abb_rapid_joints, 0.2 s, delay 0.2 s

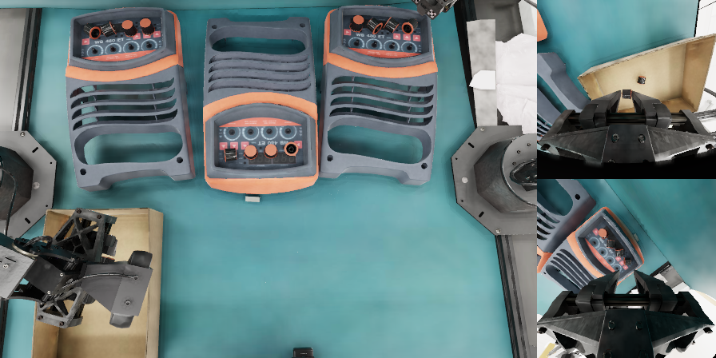R joints -58 -9 27 2 64 -15, 271 -288 158, 11 10 -99, 73 -68 1, 31. L joints -33 -10 41 1 57 -17, -140 239 85, 0 -3 -100, -96 27 -1, 18. Camera -128 -12 675, 20 -2 -98, -2 -100 1
T_ROB_R: MoveAbsJ [-58.3,-9.2,26.5,1.7,64.3,-15.1], vmax, fine, tool0;
T_ROB_R: g_MoveTo 30.6;
T_ROB_L: MoveAbsJ [-32.6,-10.3,41.5,0.9,57.2,-17.2], vmax, fine, tool0;
T_ROB_L: g_MoveTo 18.1;

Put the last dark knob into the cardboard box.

T_ROB_R: g_MoveTo 30.9;
T_ROB_L: MoveAbsJ [-32.4,-6.4,44.6,0.9,50.2,-17.1], vmax, fine, tool0;
T_ROB_L: g_MoveTo 4.4;
